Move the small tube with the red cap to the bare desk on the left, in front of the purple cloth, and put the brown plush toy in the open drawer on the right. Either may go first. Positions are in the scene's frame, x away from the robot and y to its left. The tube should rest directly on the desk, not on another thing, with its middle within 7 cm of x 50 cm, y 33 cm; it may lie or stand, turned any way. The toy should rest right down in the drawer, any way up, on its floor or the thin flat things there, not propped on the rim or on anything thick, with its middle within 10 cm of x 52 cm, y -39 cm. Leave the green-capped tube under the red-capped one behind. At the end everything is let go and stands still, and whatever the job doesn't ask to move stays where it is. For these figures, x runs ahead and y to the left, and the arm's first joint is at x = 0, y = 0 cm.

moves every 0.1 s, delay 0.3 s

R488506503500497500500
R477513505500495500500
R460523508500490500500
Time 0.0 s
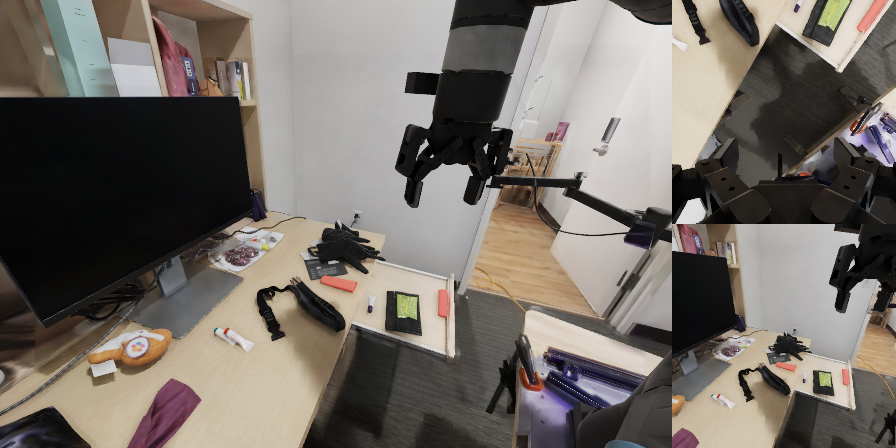C527 R536537333498600500597502523085

R453528510500488500500
R443536512500484499500
R439539513500482499500
R436543513500479499500
R437544513500478499500
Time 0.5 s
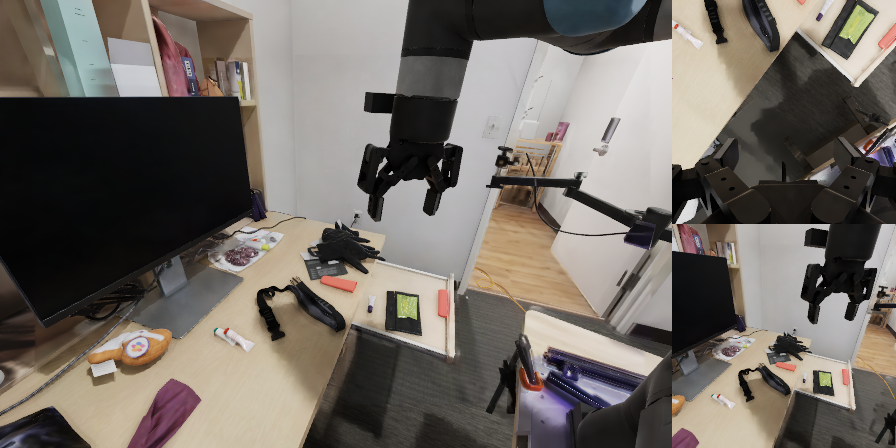C527 R519546337498600500593502537085

R439547512500477499500
R440548512500477499500
R442551511499477499500
R443552511500478499500
R446554511500479499500
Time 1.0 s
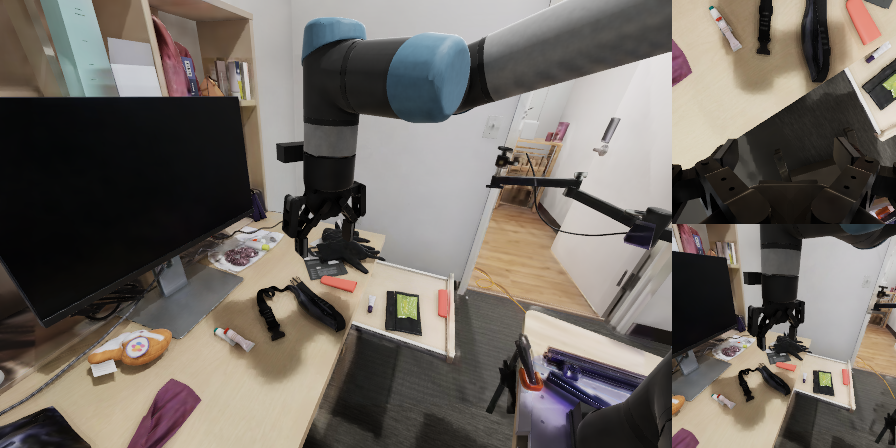C527 R487569344499600500572500569085

R448555511500480500500
R454554509499483499500
R458552507500485499500
R465547506500490499500
R470543505500494500500
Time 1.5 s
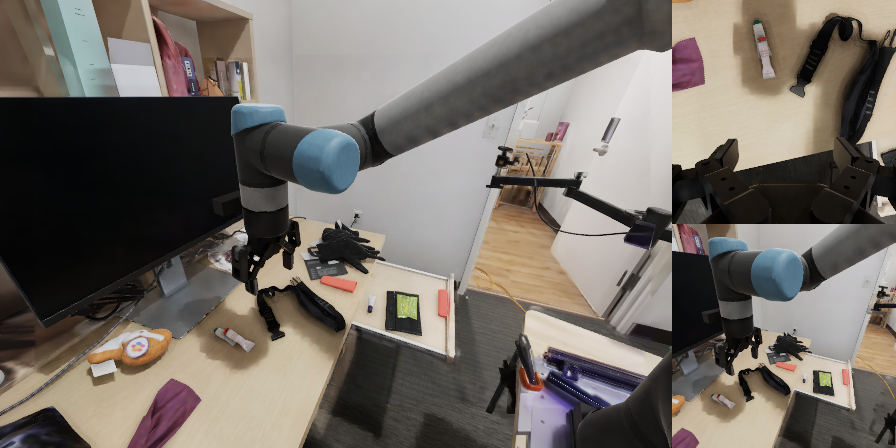C527 R464592350500600500548500588085

R477536504
R481531502
R489519501
R496509499
R500502498
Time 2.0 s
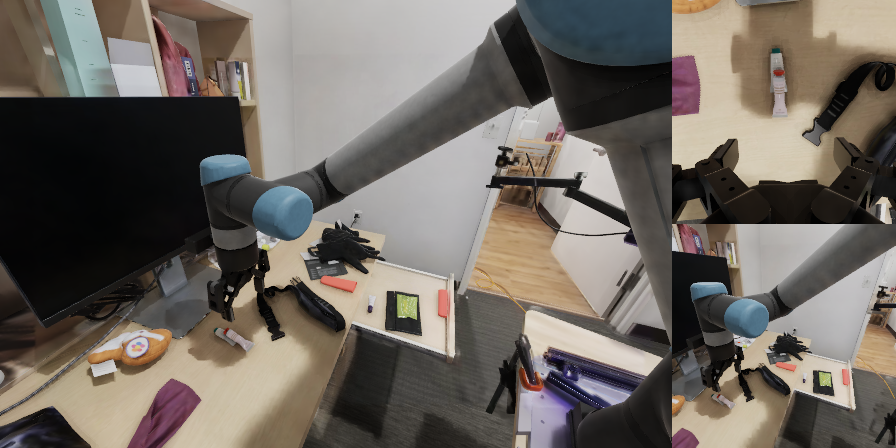C527 R452608352500600500542500591085

R501502498
R500502498
R501502498
R501502498
R501501499
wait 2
R496513500500500500460
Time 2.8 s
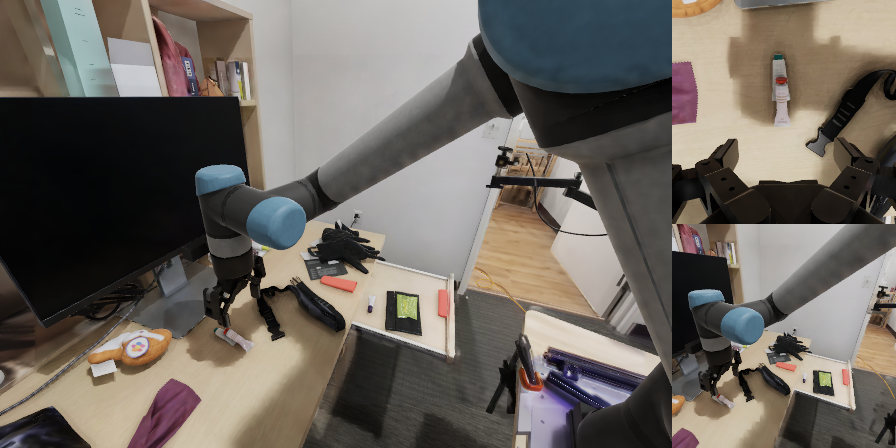C527 R451610352500600500541500591085

R492525501500500500460
R490536502500500500460
R491537502500501500463
R493533501500501500478
R496528501500500500488
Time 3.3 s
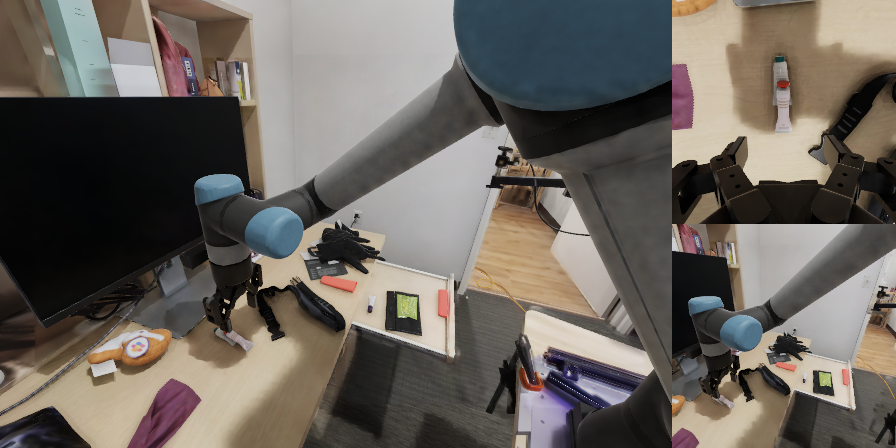C527 R449619353500600500542500591049

R498521501
R499517501
R499513500
R500512500
R500508500500500500468
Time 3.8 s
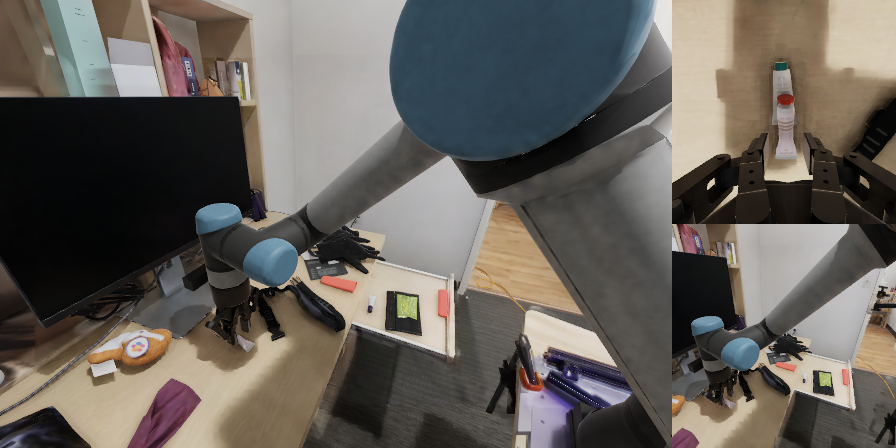C527 R447629353500600500542500591032

R500504500500500500468
R500501500500500500469
R500501500500500500482
R500499500500500500484
R500499501500500500485
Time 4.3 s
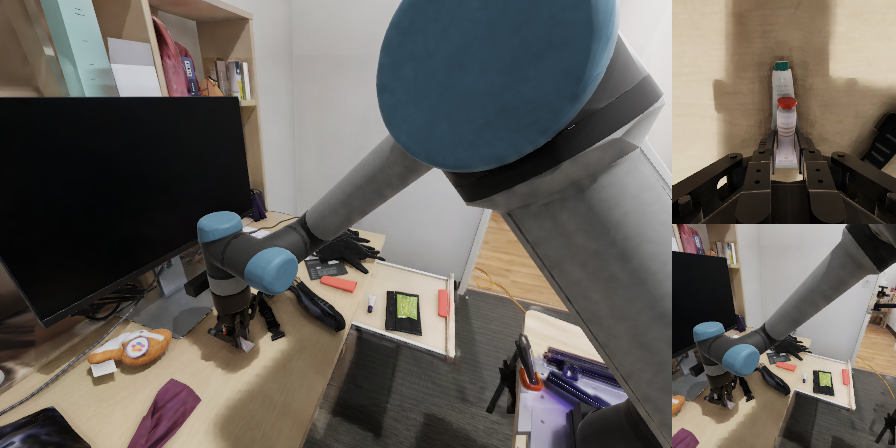C527 R447632353500600500542500591015

R501499500500500500485
hold
hold
hold
hold
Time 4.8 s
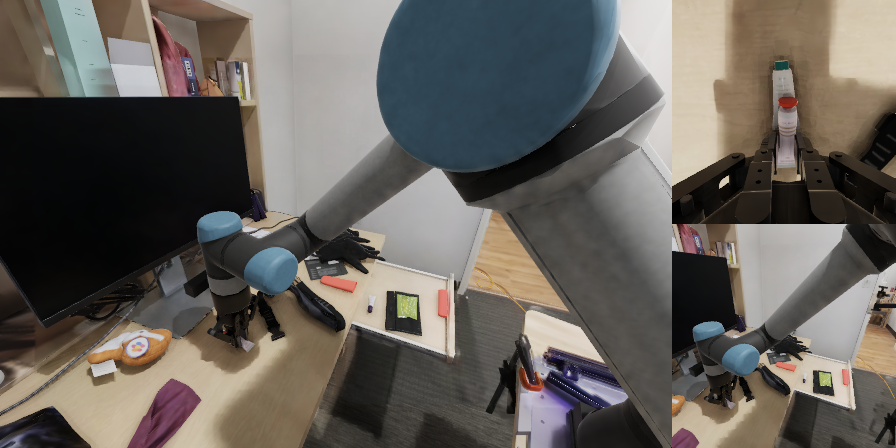C527 R447632353500600500542500591015

R500490501
R500481501
R500469501
R499464501
R499473502
R498486502
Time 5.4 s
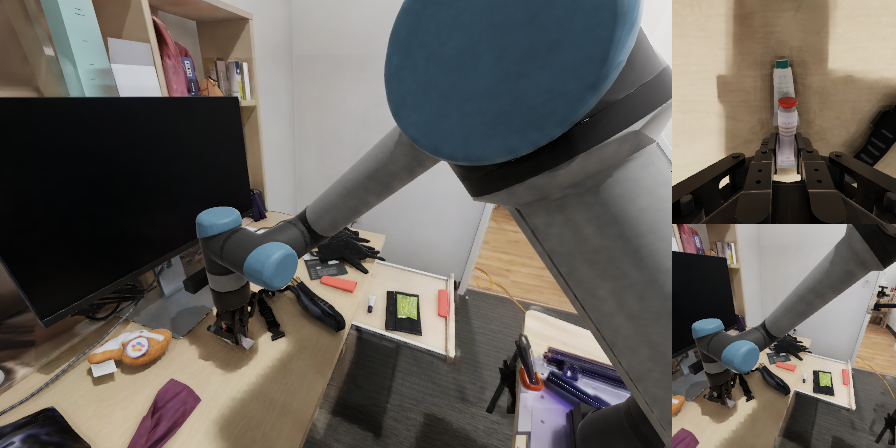C527 R448627352500600500542500591014

R498496502
R498496502
R499496501
R499497501
R499498501
hold
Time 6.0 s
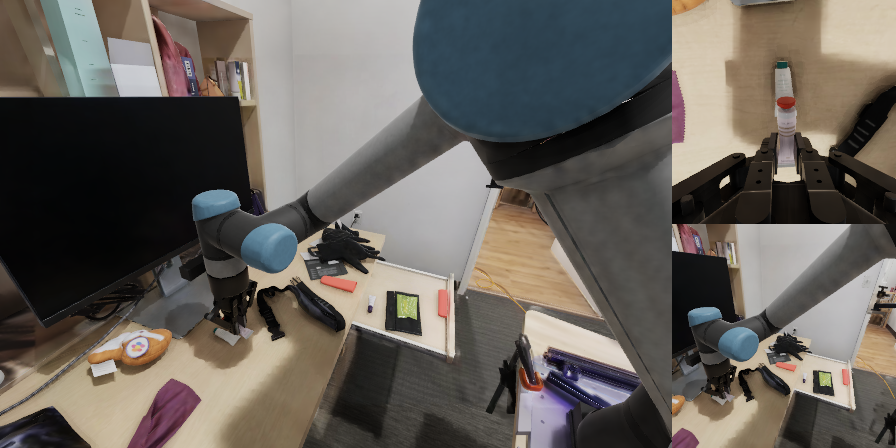C527 R448621352500600500542500591014

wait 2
R501495488500507500490
R503490475500513500490
R506486456500524500490
R507485447500530500490
R507487440500536500490
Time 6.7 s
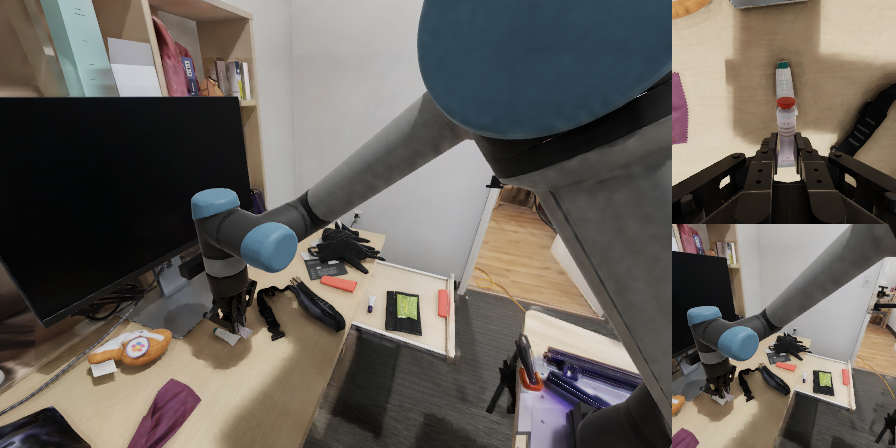C527 R448619349500600500548500588014

R507489440500537500490
R508493440500538500490
R508495441500538500490
R508499441500539500490
R508501440500539500490
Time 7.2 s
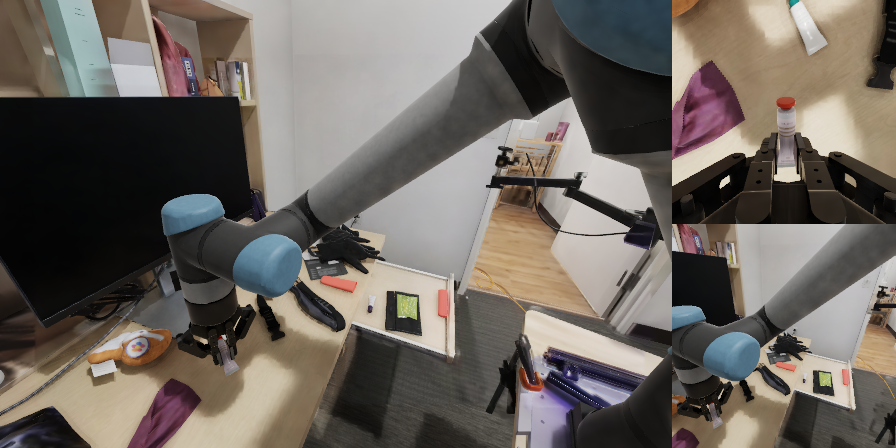C527 R451614324500600500586500550014

R508508440500537500490
R508513440500534500490
R507524452500525500490
R506533463500517499490
R504537481500507499490
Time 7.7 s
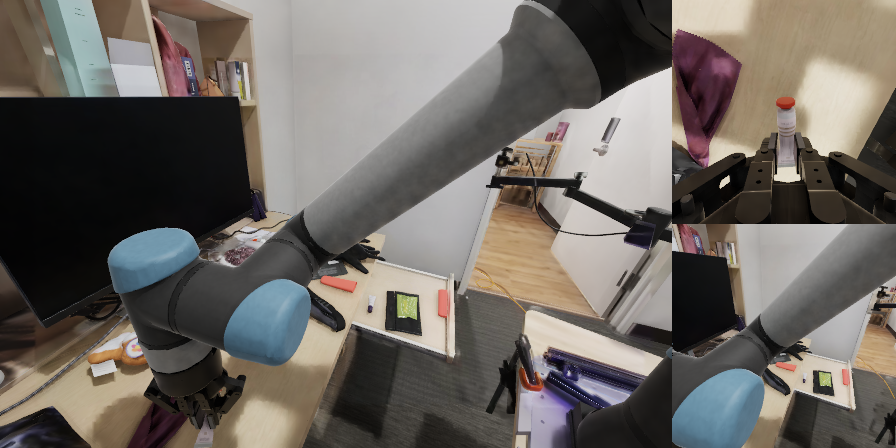C527 R454616295499600500599501488014

R503536489
R503529497
R504523497
R504513499499500499522
R503508499499500499522
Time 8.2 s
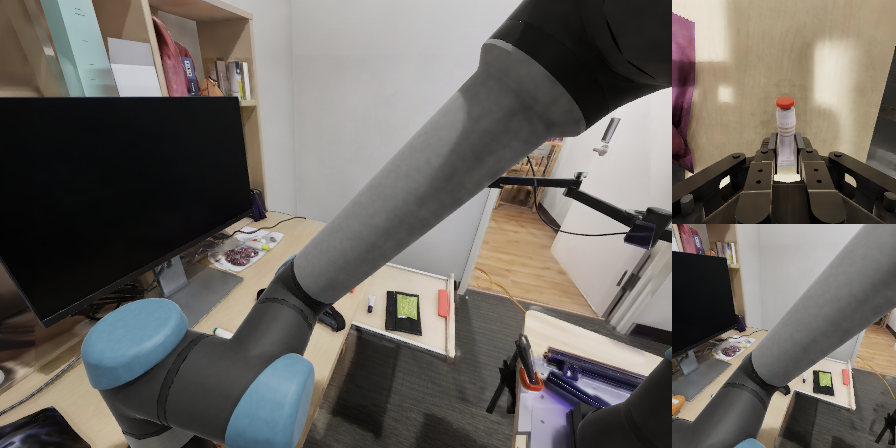C527 R454628288499600500598501478014

R503505499500500499522
R503505499500500499514
R503505499
R503505498
R502503499
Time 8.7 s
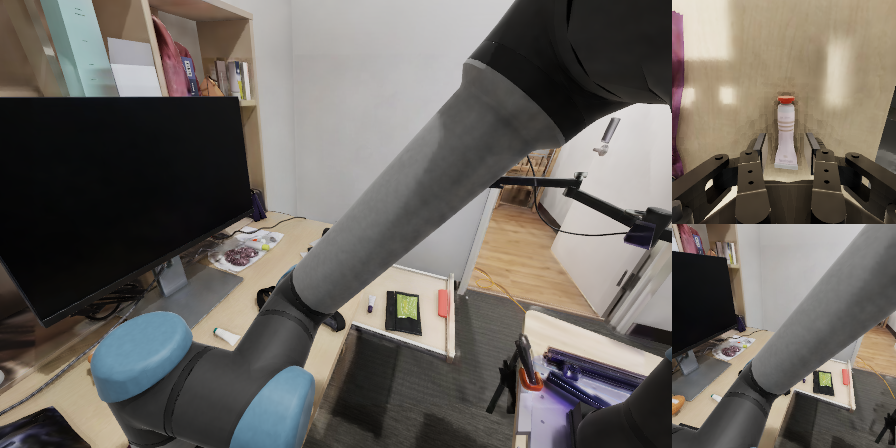C527 R455630288499600500598501478036

R502502499
hold
hold
hold
hold
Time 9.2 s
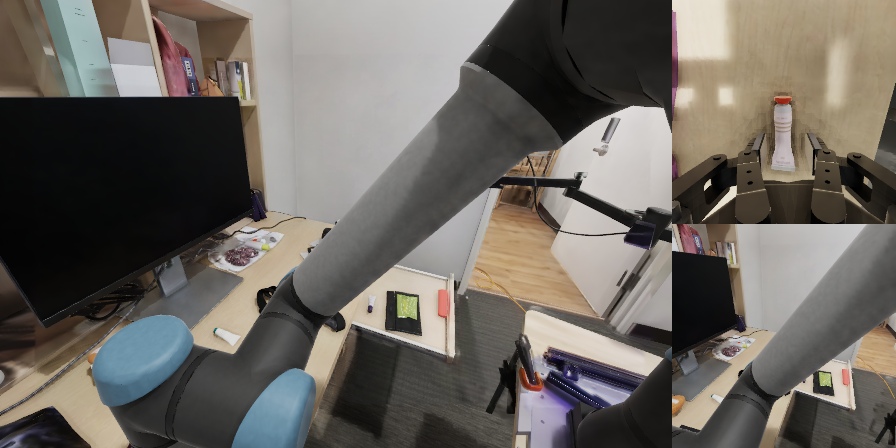C527 R455631287500600500598500478036

R500488500
R499476500
R495458505500502500507
R490449509499504501507
R478447523495515504520
R468452534492525507514
R461466543489533508524
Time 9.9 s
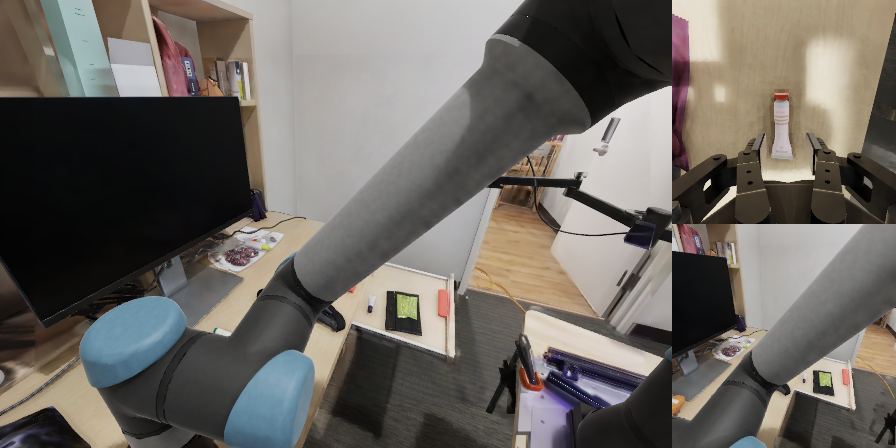C527 R455620288501600499597499476043

R460477544489533508512
R460489544489534508521
R461494543489534508511
R463498542489534508517
R463499543489533508507
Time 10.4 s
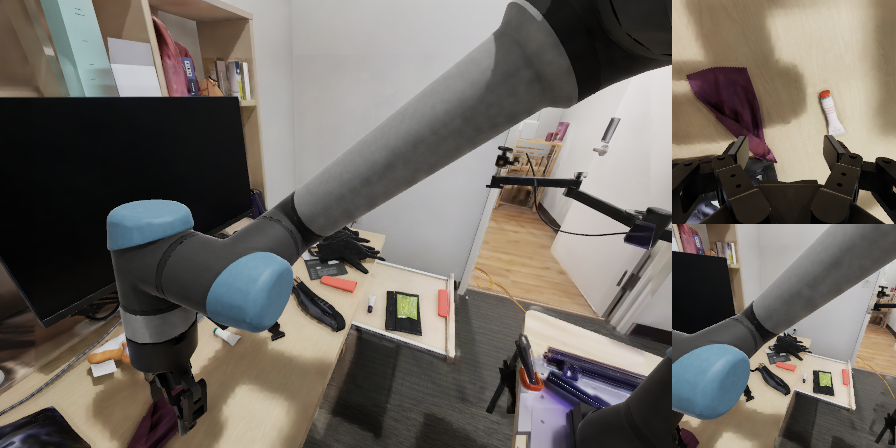C527 R437607307485598486573501431073

R462500544489533507506
R461501544489533507500
R461501545489532507500
R461501544490530507500
R465500541491526506500
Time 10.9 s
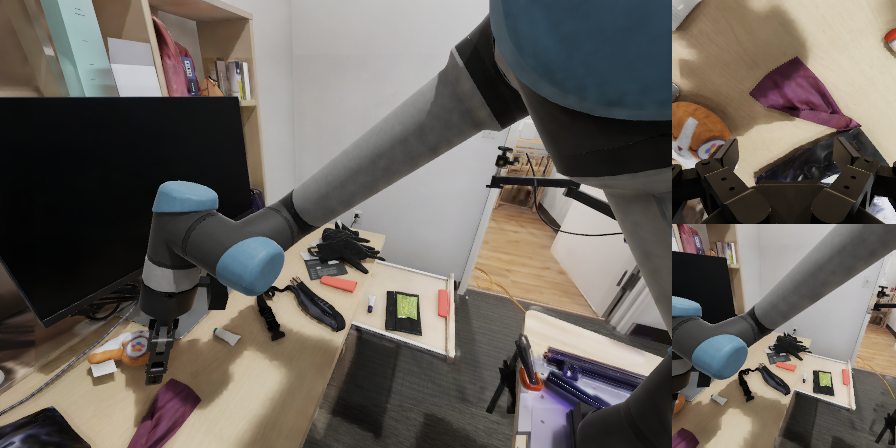C527 R422607324467593482533494406085

R468500537493522505500
R475500531496513503500
R478500527498506502500
R488499516
R495499508
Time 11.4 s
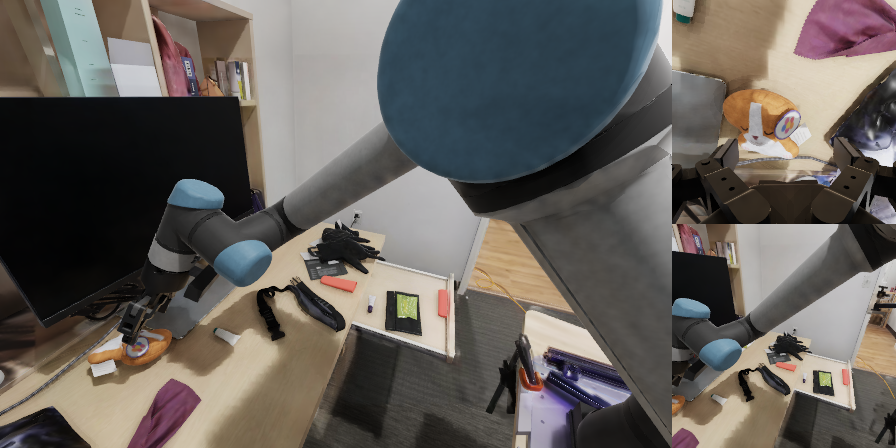C527 R406607341453587487496483402085

R500499502
R500499502
R500499502
R500499502
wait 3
R493511499
R487522497501500502500
R481530495501501503500
R481531494500501503500
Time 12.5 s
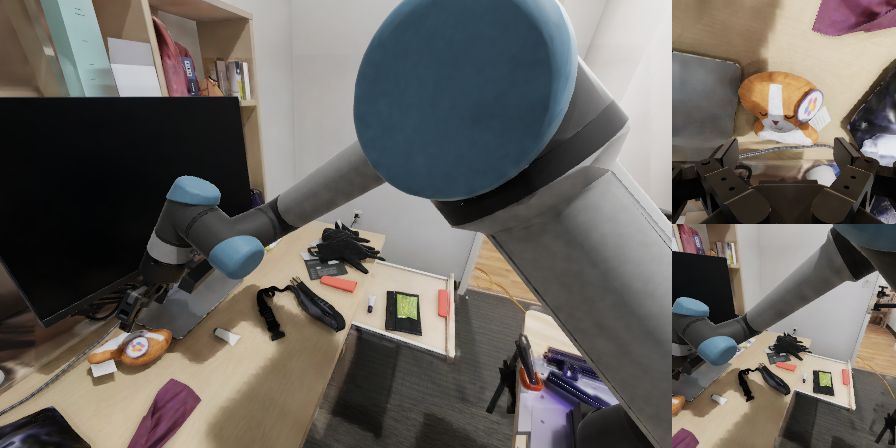C527 R403608345452587486495482402085

R483527494
R486524494
R488519495
R489518495
R490516495
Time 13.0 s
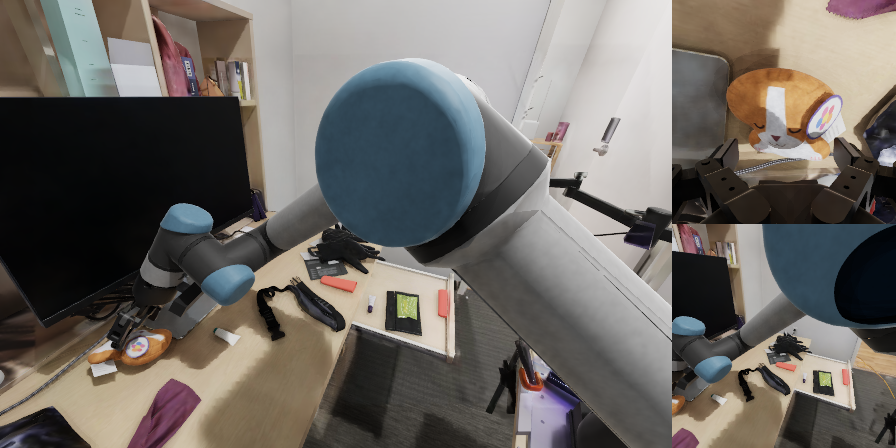C527 R395621344449585487495482402085

R491515495
R495509497500500500460
R498504498500500500460
R499501498501500500460
R499500498501500500460
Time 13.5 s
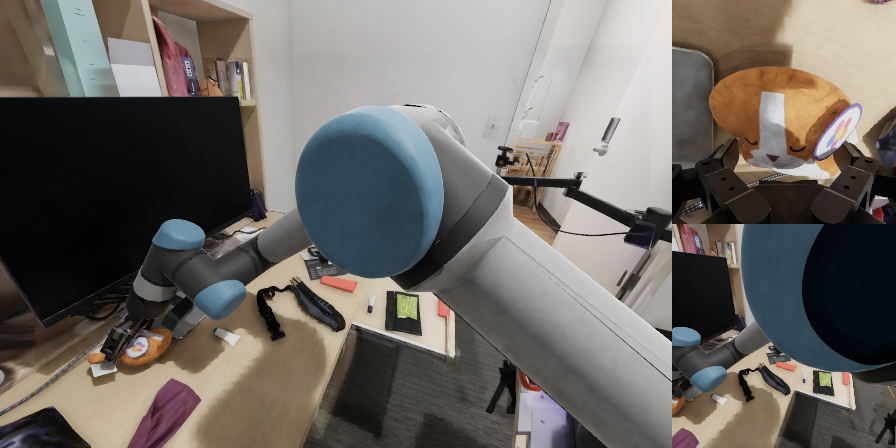C527 R391627343449585487495482402084

R499500498500500500460
R500501498500500500460
R500501499500500500460
hold
hold
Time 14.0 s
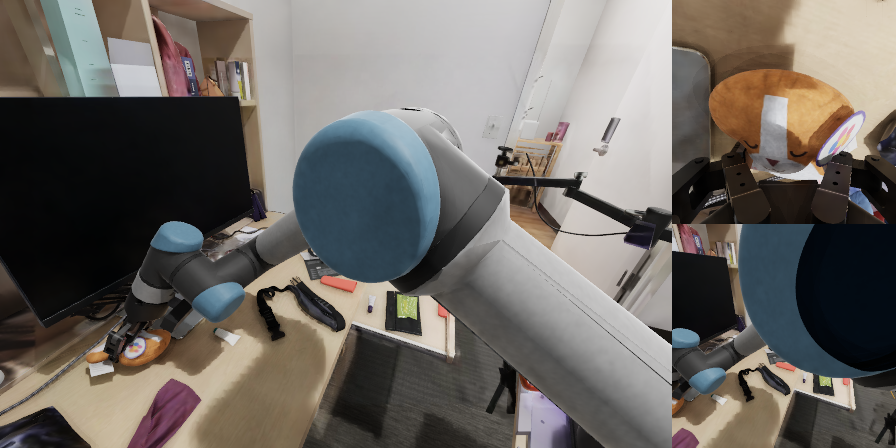C527 R391627342449585487495482402056

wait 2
R505494498
R510487497
R517477495
R519470496
R519466496
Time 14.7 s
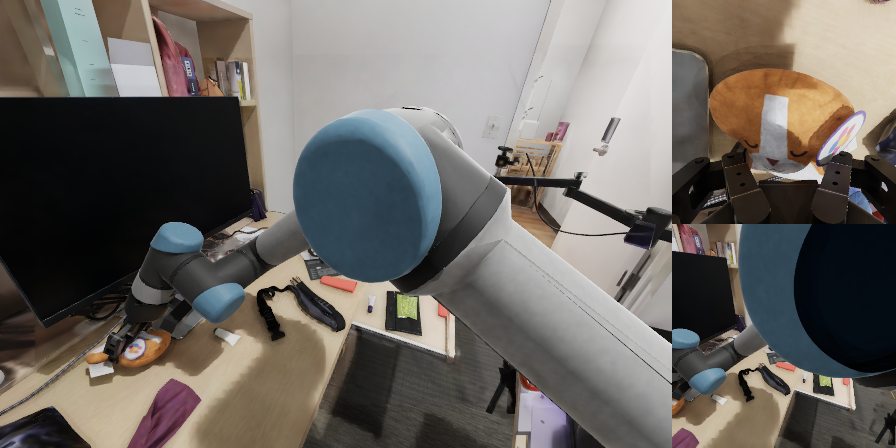C527 R394626341450586487495482402056

R517467497
R509477499
R503486501
R499493502
R500494501
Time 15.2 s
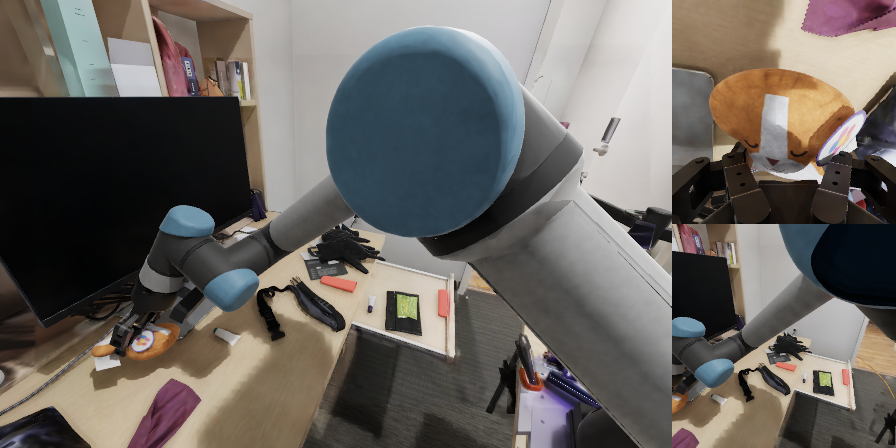C527 R401616339450586487495482402056

R499494502
R499495501
R499497501
R500498500
hold
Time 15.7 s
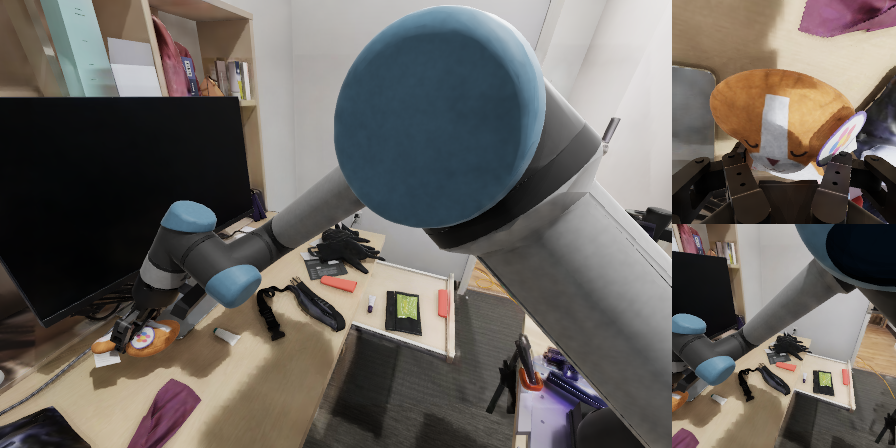C527 R401615339450585487495482402055

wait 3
R512494501
R524489502
R541482505
R549480507
R560479514500502500490
R565481518500505500490
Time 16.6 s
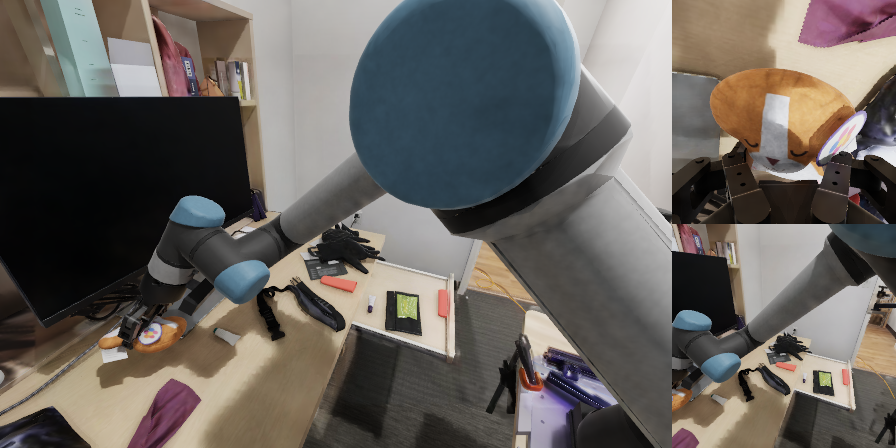C527 R408611340450585487495482402055

R568484525500509500490
R568487529500511500490
R567492535500513500490
R565495538500513500490
R563499541500514500490
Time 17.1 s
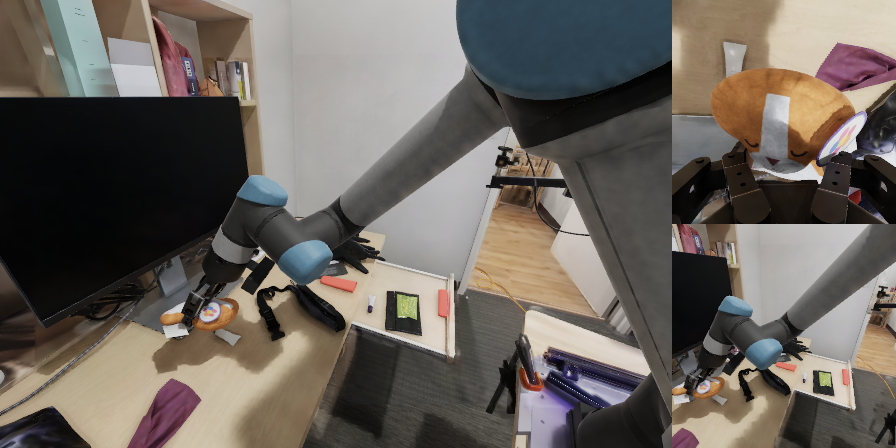C527 R437603349449585492486482403055

R562501543500515500490
R562502544500516500490
R562502544500516500490
R562502544500516500490
R562502544500516500490
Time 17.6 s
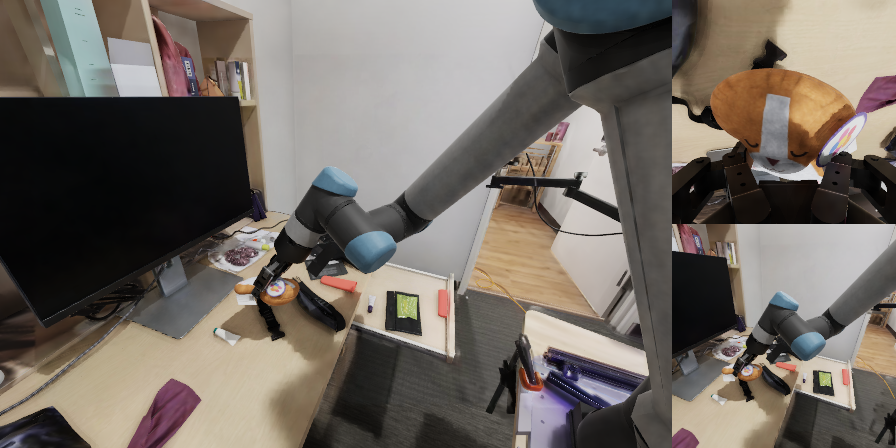C527 R469602370448585505462483409055

R562502544499516500490
R562502544499517500490
R562502544499517500490
R562502544500516499490
R563502544500515499490
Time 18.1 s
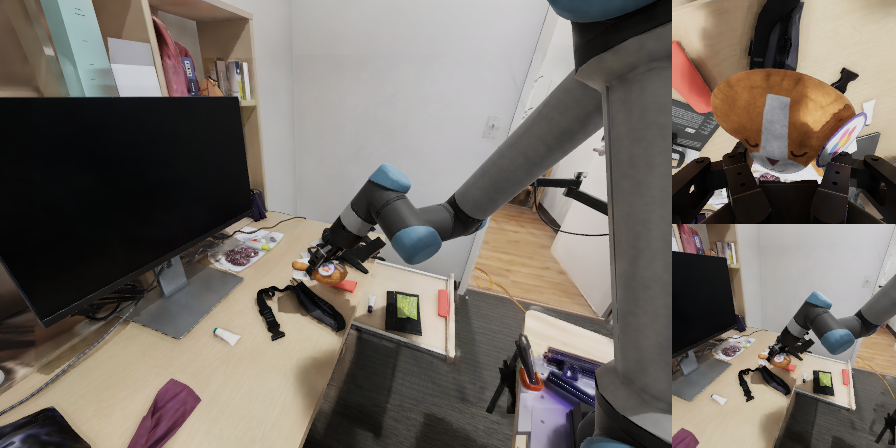C527 R495602388450585517443482420055

R563502543500515500490
R562503543500515500490
R562503543500515500490
R562507543500514500490
R562511543499513500490
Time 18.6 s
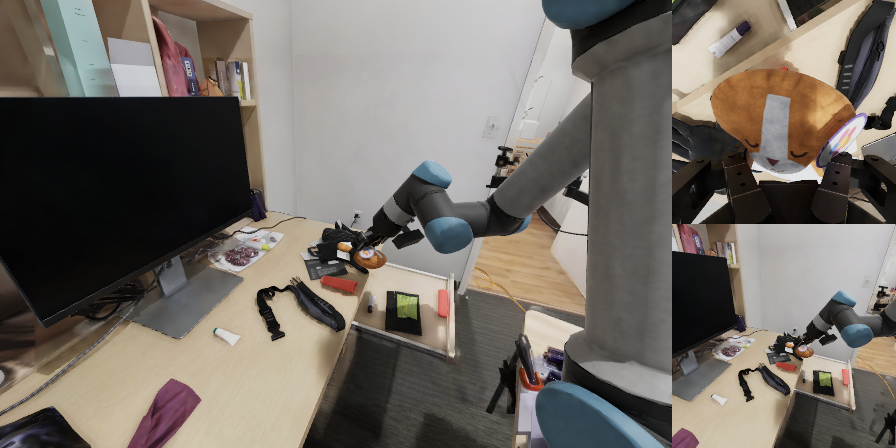C527 R526603410457585530423483438055

R560521542499510500490
R558527541499508500490
R551541535499504500490
R545549531
R531558521
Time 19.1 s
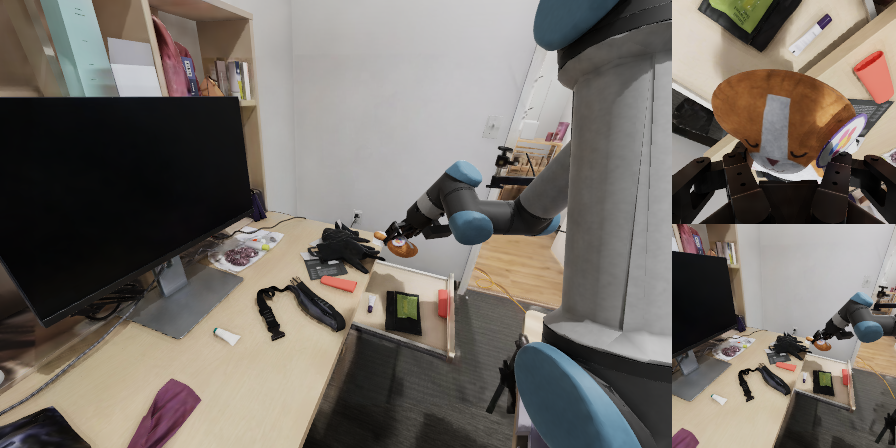C527 R551608428462585536414483451055

R522559515
R510555506
R506551502
R501542499
R500537499
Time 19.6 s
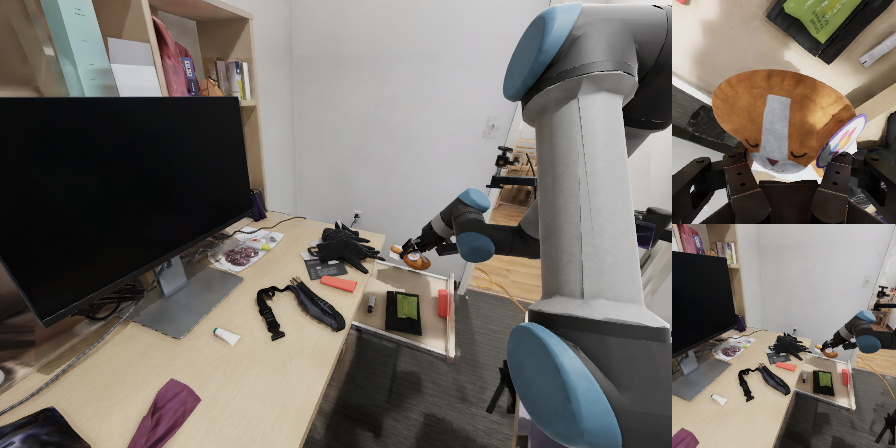C527 R565632438463585537414483453055

R500527499
R500523499
R499514498
R499508498
R499504498
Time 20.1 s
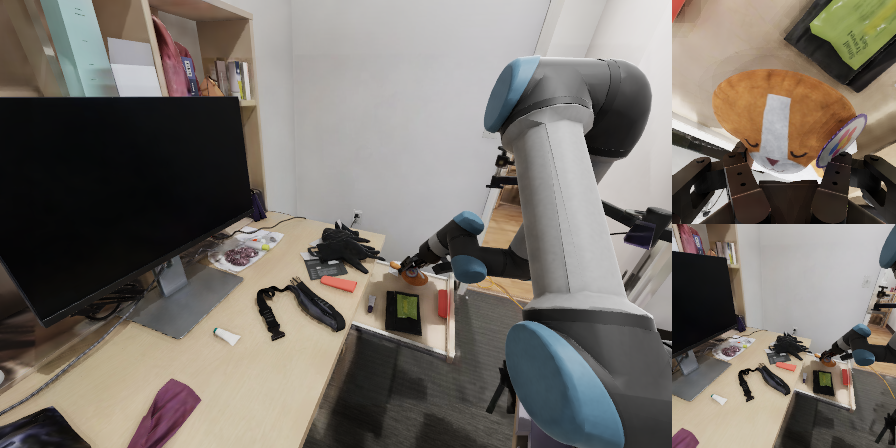C527 R566644438463585537414483453055

R499504498
R499504498
R499504498
R500503498
R500502499
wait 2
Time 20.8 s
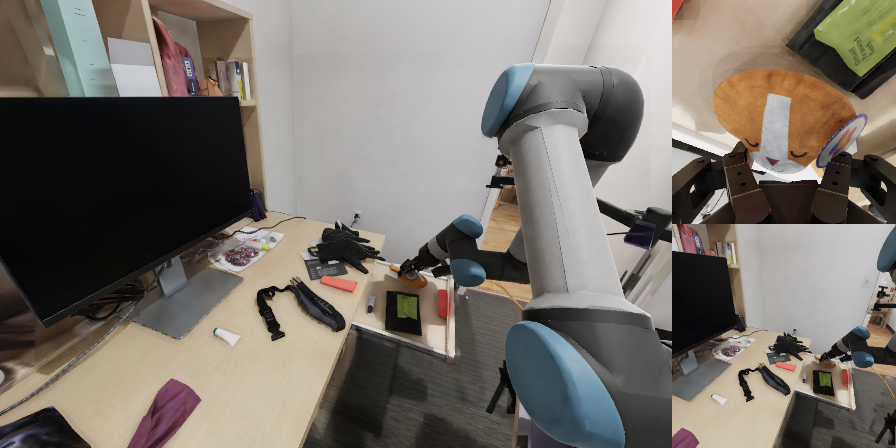C527 R566646438463585536414482453054

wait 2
R500501500500500500531
R500500500500500500531
R500500500500500500531
R500499500500500500524
R500499500500500500512
hold
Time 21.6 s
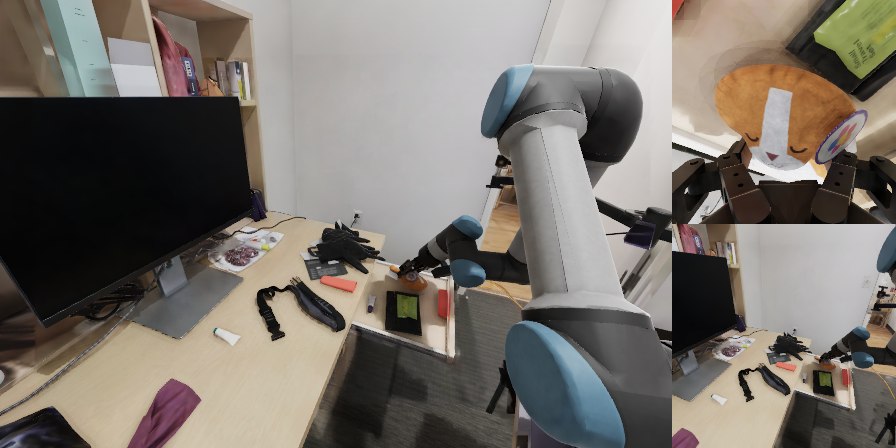C527 R565646438463585536414482453079

R503492497
R506486495
R510475491
R512469489
R511459486
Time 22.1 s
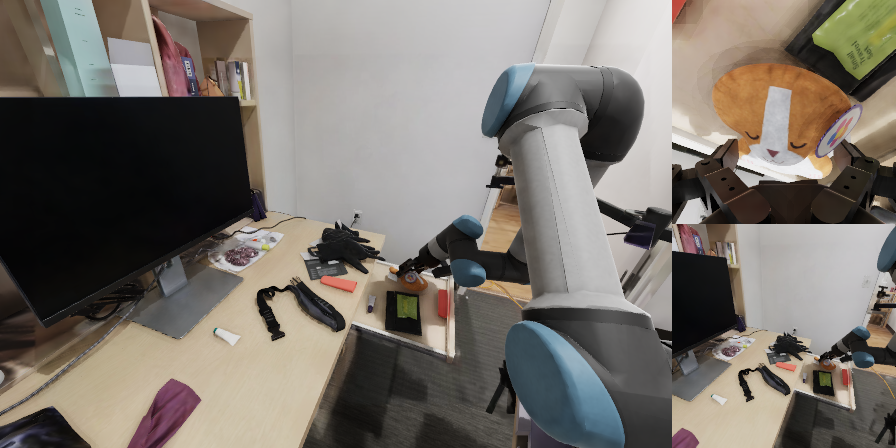C527 R567643436463586536414482453085

R509455485
R504454487
R500458489
R497464491
R497468491
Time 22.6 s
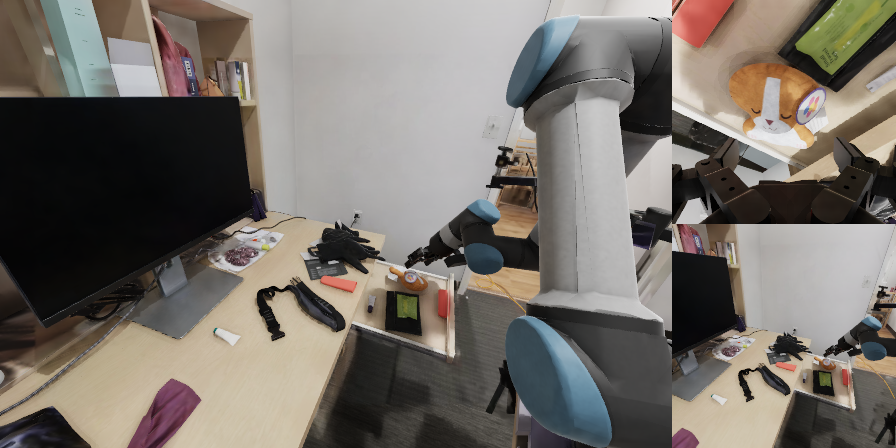C527 R570626430463586536414482453085

R498480495
R499490498
hold
hold
hold
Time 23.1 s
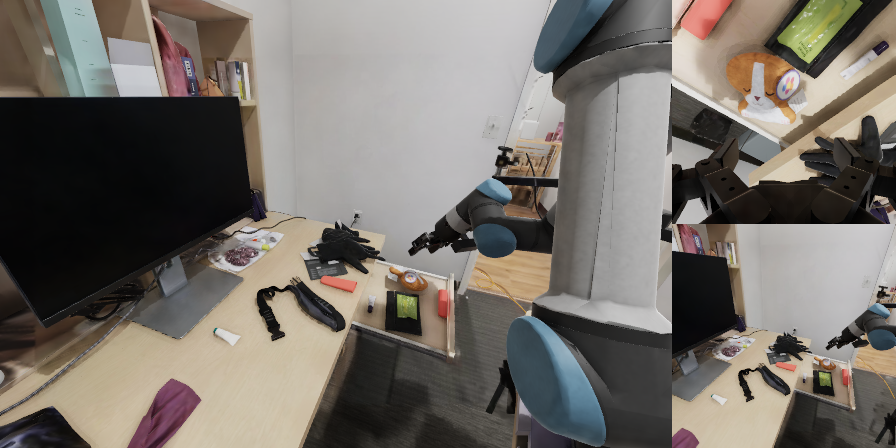C527 R569616427463585536414482453085

hold
hold
hold
hold
hold
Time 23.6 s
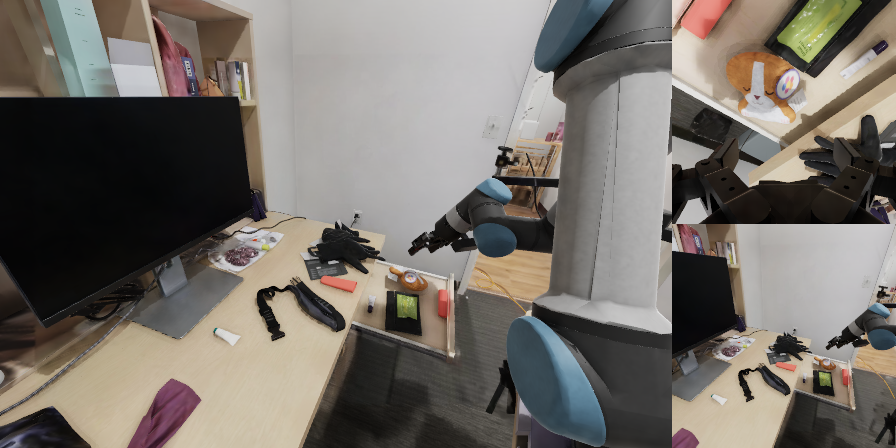C527 R569616427463585536414482453085

hold
hold
hold
hold
hold
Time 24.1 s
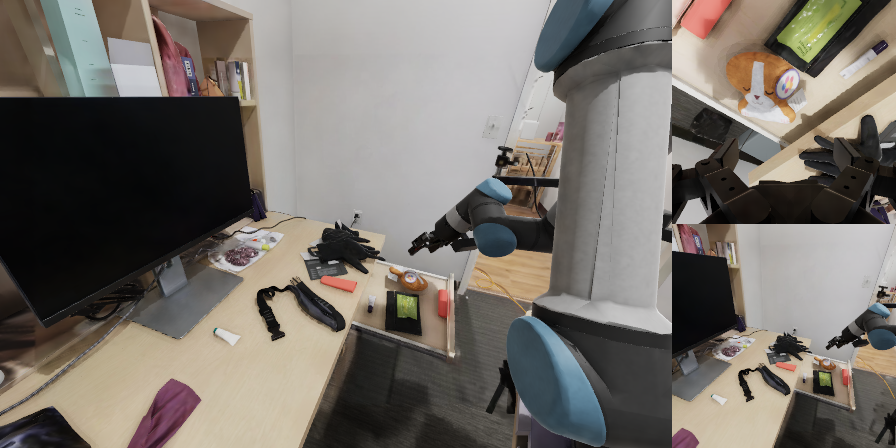C527 R569616427463585536414482453085

done
